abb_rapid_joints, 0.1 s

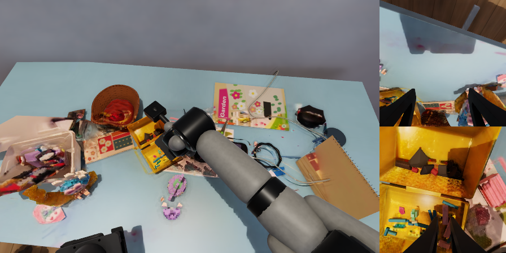R joints -34 -11 -40 -57 14 60 -11, 541 93 36, 28 29 -92, 71 -71 -1, 14. L joints -80 71 -114 -124 -63 2 -43, 287 215 100, 34 8 -94, -25 97 0, 58. Camera 277 49 597, 49 -2 -87, -2 -100 1
T_ROB_R: MoveAbsJ [-34.5,-10.9,-39.5,-57.0,13.9,60.4,-10.7], vmax, fine, tool0;
T_ROB_R: g_MoveTo 13.7;
T_ROB_L: MoveAbsJ [-79.5,71.3,-114.3,-124.1,-62.7,1.6,-42.8], vmax, fine, tool0;
T_ROB_L: g_MoveTo 57.8;

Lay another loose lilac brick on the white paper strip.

T_ROB_R: MoveAbsJ [-34.2,-11.5,-38.9,-55.9,13.3,59.3,-10.7], vmax, fine, tool0;
T_ROB_R: g_MoveTo 13.9;
T_ROB_L: g_MoveTo 58.6;
